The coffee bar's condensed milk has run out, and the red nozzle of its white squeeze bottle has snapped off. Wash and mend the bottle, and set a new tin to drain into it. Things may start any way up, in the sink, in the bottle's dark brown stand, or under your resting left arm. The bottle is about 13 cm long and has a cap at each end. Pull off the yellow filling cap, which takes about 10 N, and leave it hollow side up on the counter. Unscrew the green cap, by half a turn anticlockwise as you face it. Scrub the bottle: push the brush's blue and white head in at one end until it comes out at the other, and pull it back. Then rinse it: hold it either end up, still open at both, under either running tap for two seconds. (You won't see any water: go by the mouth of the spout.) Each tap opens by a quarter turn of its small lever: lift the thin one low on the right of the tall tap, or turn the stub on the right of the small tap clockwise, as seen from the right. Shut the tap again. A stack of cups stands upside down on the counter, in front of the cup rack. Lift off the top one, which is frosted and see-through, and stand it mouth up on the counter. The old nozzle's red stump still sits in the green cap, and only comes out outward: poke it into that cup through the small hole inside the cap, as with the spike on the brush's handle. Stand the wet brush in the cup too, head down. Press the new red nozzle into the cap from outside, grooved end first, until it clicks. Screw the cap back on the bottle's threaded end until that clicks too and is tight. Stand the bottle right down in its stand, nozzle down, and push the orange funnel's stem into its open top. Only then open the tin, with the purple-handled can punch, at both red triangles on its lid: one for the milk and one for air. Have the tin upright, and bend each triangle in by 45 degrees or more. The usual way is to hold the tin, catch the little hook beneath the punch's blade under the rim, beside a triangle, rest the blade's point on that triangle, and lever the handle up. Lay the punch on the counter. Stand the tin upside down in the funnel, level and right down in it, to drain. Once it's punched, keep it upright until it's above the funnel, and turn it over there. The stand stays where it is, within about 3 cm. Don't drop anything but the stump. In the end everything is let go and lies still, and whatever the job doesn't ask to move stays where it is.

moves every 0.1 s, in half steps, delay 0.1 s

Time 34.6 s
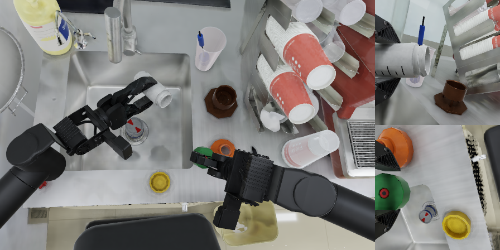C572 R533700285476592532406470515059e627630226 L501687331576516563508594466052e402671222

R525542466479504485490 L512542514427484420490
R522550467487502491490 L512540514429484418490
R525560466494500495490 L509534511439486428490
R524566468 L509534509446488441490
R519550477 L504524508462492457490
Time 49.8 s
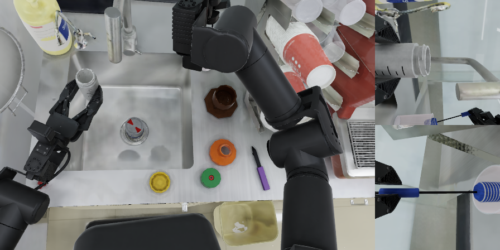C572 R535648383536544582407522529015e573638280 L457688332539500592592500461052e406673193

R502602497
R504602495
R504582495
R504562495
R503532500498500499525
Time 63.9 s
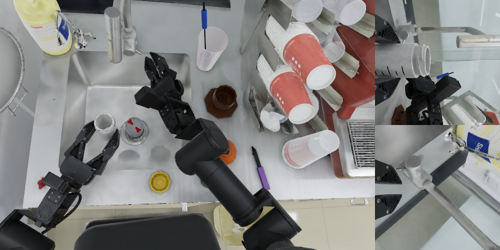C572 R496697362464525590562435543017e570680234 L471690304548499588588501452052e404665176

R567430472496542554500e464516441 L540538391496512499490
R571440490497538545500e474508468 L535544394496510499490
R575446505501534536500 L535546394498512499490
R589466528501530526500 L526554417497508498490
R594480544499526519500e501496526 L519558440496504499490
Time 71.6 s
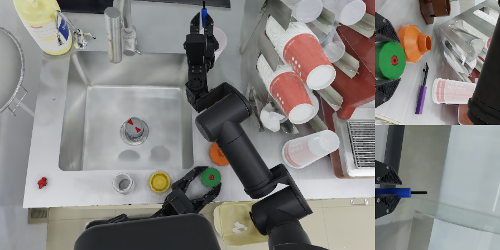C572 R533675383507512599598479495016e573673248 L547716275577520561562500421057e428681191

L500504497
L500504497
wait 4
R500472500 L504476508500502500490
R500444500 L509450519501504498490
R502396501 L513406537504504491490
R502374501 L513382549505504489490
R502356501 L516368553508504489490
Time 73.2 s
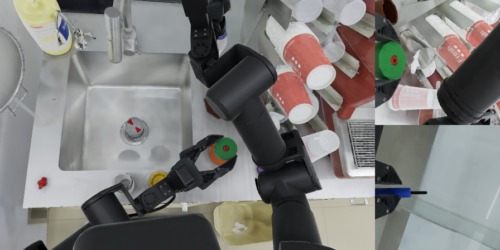C572 R528636383504513599591458502016e575657266 L549681291582512556555508417057e427683205

R420466501499468396490 L414494584554504544490
R439470502501470394490 L409500587559504548490
R473484500502472392490 L406504588559504551490
R503490500503474391490 L409510584557502551490
R541510495503476391490 L409506584558502550490
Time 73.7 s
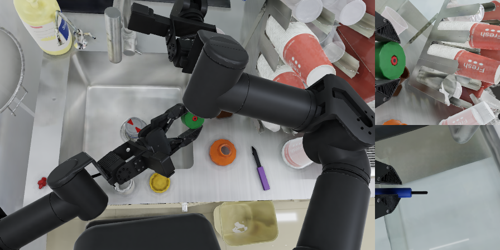C572 R512632383490519598527406521016e584623281 L529682310578517560539561431057e409675223

R560518492504476389490 L410508583558504550490
R595536492504478386490 L424506583560504554490
R609542490503478384490 L443502582563504556490
R619548490503480384490 L476492574565506560490
R617548489504480386490e437402474 L495490571568506562490
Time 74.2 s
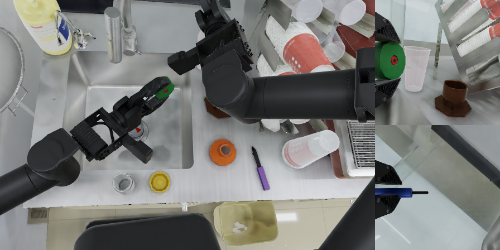C572 R529643380492529595426434513016e585580276 L508685333570519569492598482057e398663236

R590546492501484414490e444450492 L530478567572508565490
R566550494500490443490 L550476567572508567490
R530548497501496471490 L572466565577508568490
R511550498500500490490 L577468564579508572490
R498534499e518530513 L584468558574508569490
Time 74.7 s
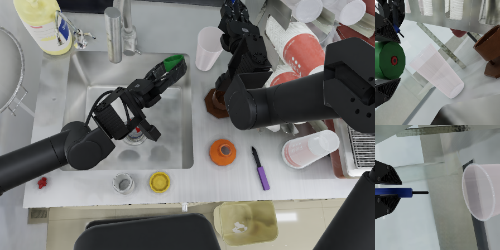C572 R546655379499530595401484504016e573570275 L518681350564512575437564544057e408659252

R498512499e526518502 L581468562570508566490e577474568
R503500502 L572476557553506549490e576478555
L560482556536502532490
L554490552520502517490
Re518508499 L549492551510502507490
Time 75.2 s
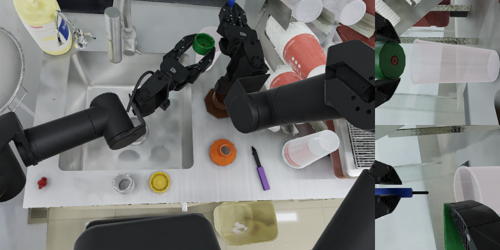C572 R546657379498531595401485503016e576573276 L535677363564505576423505564057e425654267

Re524510498 L539494545
L533492539
L523490529
L517490520
L508488513
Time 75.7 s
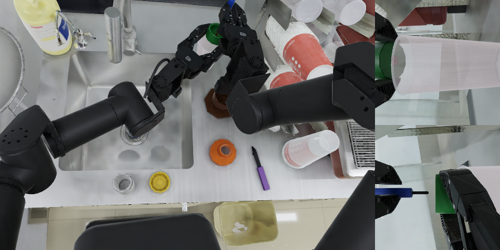C572 R546657379498531595401485503016e579575276 L545678373565505576424500565057e440653270

Re511506498 L504488505
Re511506498 L502488501
L502490501
L502490501
L502490501
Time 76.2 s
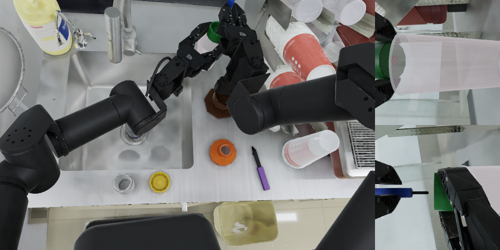C572 R546657379498531595401485503016e580576276 L545678374565505576424500565057e442652271

L502490501
L502490501
L502490501
L502494501
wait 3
R502502494
R501504488
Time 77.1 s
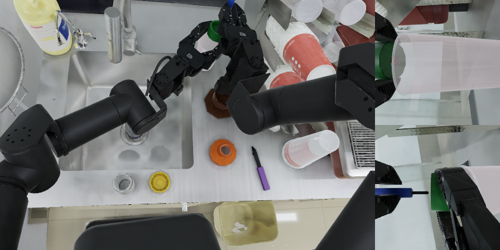C572 R546657379498531595401485503016e580576276 L546677374565504576424500565057e442652271

R501512488
R500516490
R497524490e512522507
R493526492e514528508
R499528494
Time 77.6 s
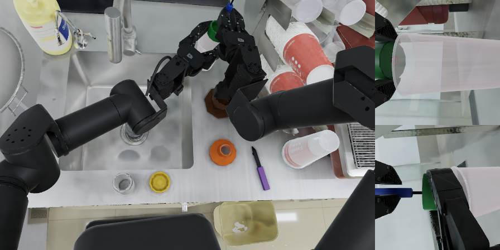C572 R545661376498530595401485503016e581578277 L546676374565504576424500565057e442652271

R496528495
R495530494
R494536491
R493538490e510530507 L503494500
R495524494e514528505
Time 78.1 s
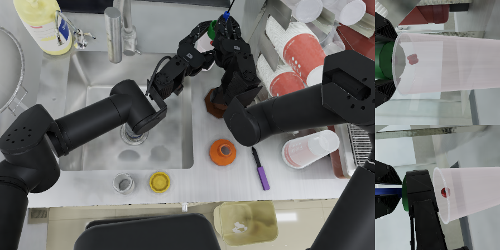C572 R544667375498531595401485503016e581584279 L546676374565504576424500565057e442652271

R501508498
R503500500
R506474505
R510448507
R507436510e536470472
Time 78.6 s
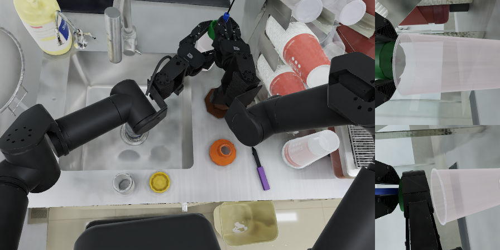C572 R545666376499532595401485504016e584584278 L546676374565504576424500565057e442652271

R505444511e537478473
R506460509
R502468507
R502484501
R498494499
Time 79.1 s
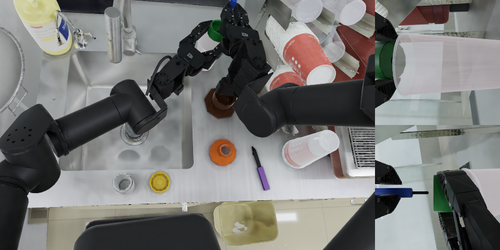C572 R547656378499531595401485504016e589579273 L546676374565504576424500565057e441652271

hold
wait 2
R498484499 L482500477
R498468499 L463500456
R486446505502502511490 L445504426494500498490
R474434508501504523490 L439502404489500492490
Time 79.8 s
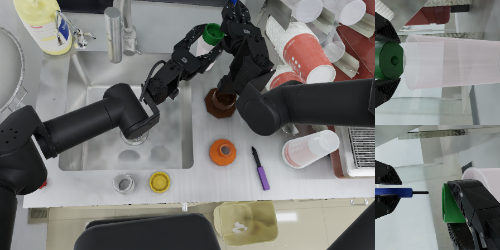C572 R546652377499531595401484504016e591577272 L540675368564504577423501564057e433653269

R440426518497510552490e530524492 L457494392471500472490
R412426525496516576490e525554510 L475492392453498456490
R393430531496520591490 L495476392438498440490
R387438529494522597490 L502472395427496430490
R402446525496522601490 L508468394424494425490
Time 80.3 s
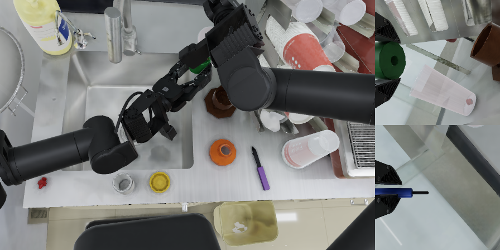C572 R529634383494532594429432519016e594587273 L532673343565511575432552551057e415660257

R417460519497522602490 L507472396422494423490
R456482513499524603490e473650530 L507478399424492425490
R476494505501526604490e468674514 L507484399424492427490
R517522497498530608490 L514502399425494430490
R533532489500530609490 L515514405426492431490
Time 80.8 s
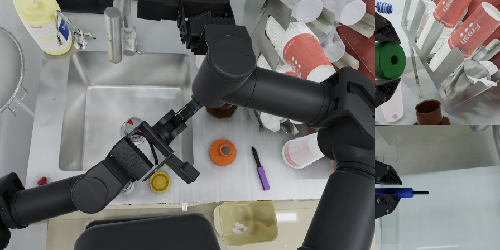C572 R516623387489520597517404522016e585620280 L534668317570517569486598489057e415673236

R555546486500534609490 L516540410428490435490e539548372
R563548484501534610490 L518556411432490441490e539536365
R565556483502532606490 L518580417431488445490
R566558484501532600490 L522592419432488448490
R540584489498518560490 L523600420435488450490
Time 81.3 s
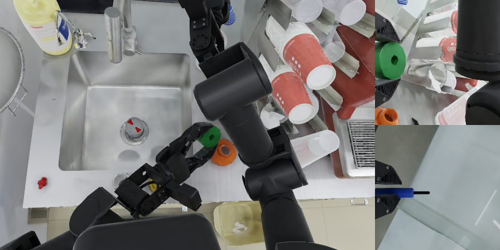C572 R530629384504510599592460500016e566662265 L540681295574519564540565435057e423682207

R516606495497506525490 L522602422435488450490
R505620496495502506490e537532450 L521602427440490454490
R500620497e546522457 L517602433445490460490
R506618499 L513596455465494477490
R500620497 L510588475484498491490e505504506
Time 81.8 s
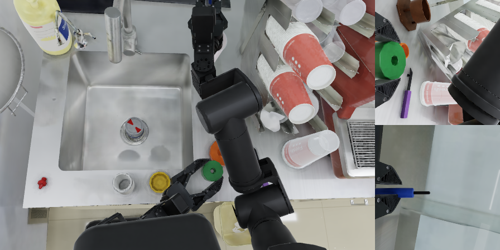C572 R534651383508511599598479495016e563673251 L545703278577519561561507421057e430680185

R500604497 L506558492e496506522
R498586496e525502486 L504534495
R498546499498500499530e530494502 L502512497501500498523
R500518500500500497530 L502504497500500500523
R496496502503500500525 L502500497500500500520
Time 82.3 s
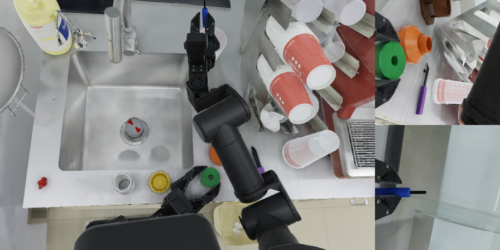C572 R534673383508513599598479495027e568676245 L546717275577520560562500421064e430681187

R498502499500500500510 L503498500500500500508e493502510
L503498500e492502511
hold
hold
hold
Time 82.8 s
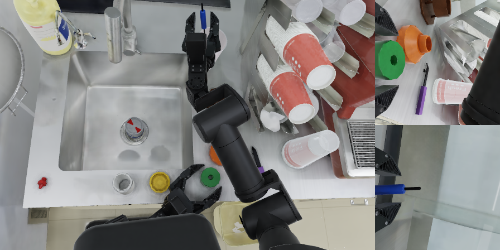C572 R533673383508512599598478495044e568676246 L547716275577520561562500421078e430681188

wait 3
R498492472 L500470500502502497500
R497486443 L500442500504504495500
R491482417500496497500 L499406512498514496500
R492482402498492493500e550508445 L498386523492524497500
R495492419493484482500e568492465 L486376547496526499500
R497500443487476473500 L479390552495530506500
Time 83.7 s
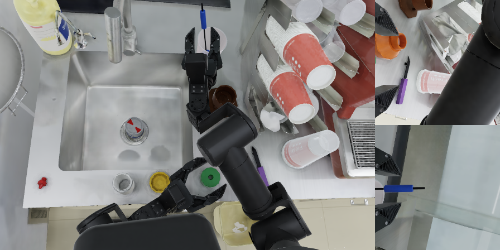C572 R532669366505514599597474499044e576677237 L547698276585521548550495414078e425681194

R503504462484472468536 L464422556497532520500
R505502469485470467536 L454442560501530533500
R508498476486470465526 L444468563503530544464
R507500478487468463510 L438480564506532549464e473440696
R507500478487468463500 L431492561507532552473e462410688
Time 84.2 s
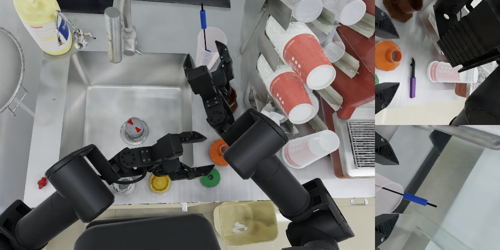C572 R532672357487529595584453526077e594669237 L538687285587544521525497403071e423681223

R508504476484470464500 L423502555507532555490
R506502475484468464500 L416508540507532552500
R508500476487468463500 L409512530508530550500
R510502475487468463500 L400518511508526550500
R509504474487468463500 L395518498509524546500
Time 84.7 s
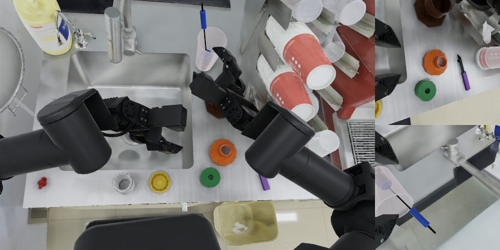C572 R534676348472552581549436559079e612647245 L515689294557582499492505400044e411651262

R513504472489468465500 L387520482508524543500
R511506468488466466500 L381522470508524540500
R514510463488464466500 L379524462508522540500
R514510463490464466500 L379524462508522540500
R518514459490464466500 L382522461507530535500
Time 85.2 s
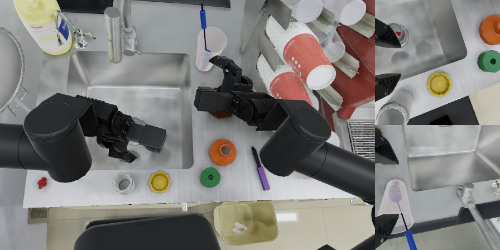C572 R536679339468571563506436576079e620629246 L485695287522597496469503405043e398628266

R515518452489464467500 L386520464505536531500
R521520448489462467500 L390520464502544524500
R520522445491460469500 L396518463500550517500
R528524444492462470500 L398514463495558511500
R529528437491460471500 L403514464491564509500
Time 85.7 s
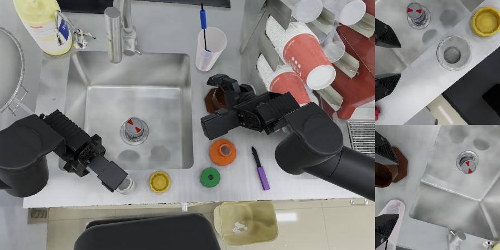C572 R540684324472585544460448576079e624620242 L458700277500600495434496425043e384612255

R530528435490458470500 L408512473490564503500
R520516465496478482500 L443508483493540500500
R519514467496478482500 L445506487493542500500
R510512473497482488500 L459504488494534501500
R516516465495476484500 L443506486493542500500
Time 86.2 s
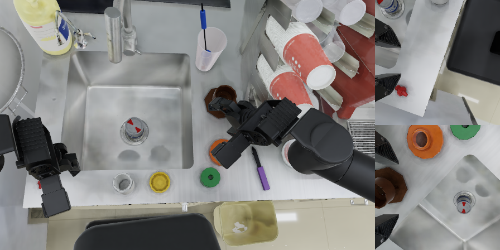C572 R544690311479593531431463563079e626617237 L441702271495599490407491465043e374610239

R523524445492464474500 L427508474488568496500
R524524446492464474500 L420510477487566498500
R521520454494468478500 L431508482488558499500
R516514467496478485500 L452506487493540500500
R511510478497486490500 L469504492496526499500
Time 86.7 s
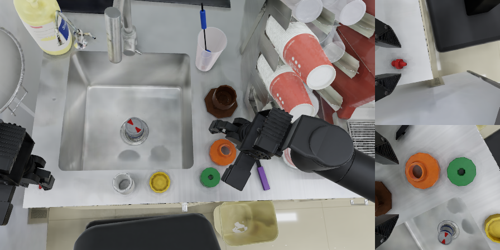C572 R549695299490597521411482542079e627617236 L425704264490598484402493517043e373609235

R505504489499492494500 L485502497497514500500
R502502497 L495500504
hold
hold
hold
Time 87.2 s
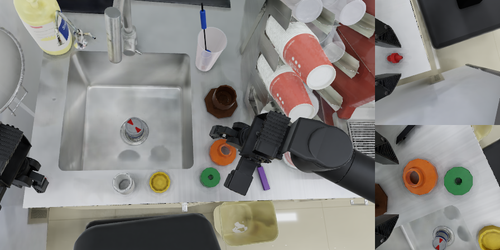C572 R550696297492598520409485538079e627617236 L423705264489598483404493525043e373609236

L502520504500494500500
L505538504500486500500
L504556501500486500500
L503564500500492500500
L501548496
L499528494
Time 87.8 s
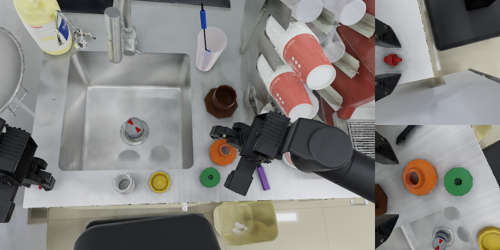C572 R550696296492598519408485537079e627617236 L424714265490598483402493517043e374612238

L498512499499500502460
L498504499499500502460
L500502500500500500468
L500502500500500500481
L500502500500500500481
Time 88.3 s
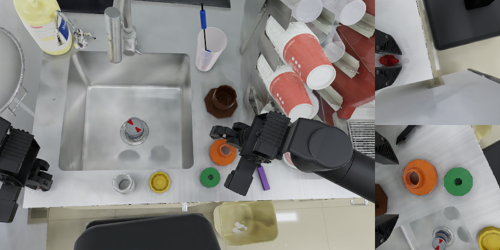C572 R550696296492598519408485537079e627617236 L424718265490598482402493517021e375613240

L498502499500500500481
L500474507
L498446516
L519434549501476496490
L540436571500452493490
L560456591499426492490
L576476595495410489490
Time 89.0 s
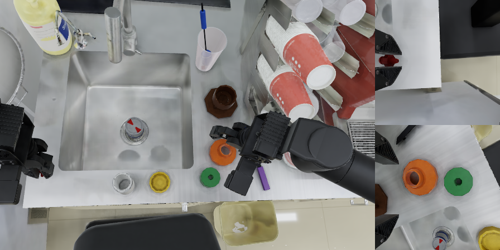C572 R550696296492598520408485537079e627617236 L430705274499598479400497492021e375610241

L588484579494414488490
L598484562493422485490
L609480540494432481490
L616478528494436478490
L624474514494442478490
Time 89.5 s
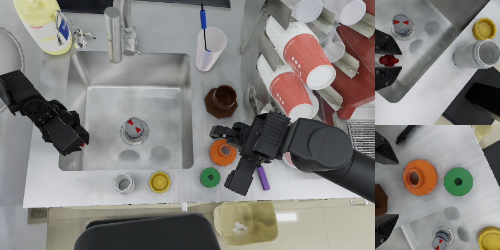C572 R550696296492598520408485537079e627617236 L456699292530594483434507425021e378611247

L626474508494446478490
L628474504495448476490e522530531
L625474505497448478490e528540536
L629474503495448476490
L629472503495448476490
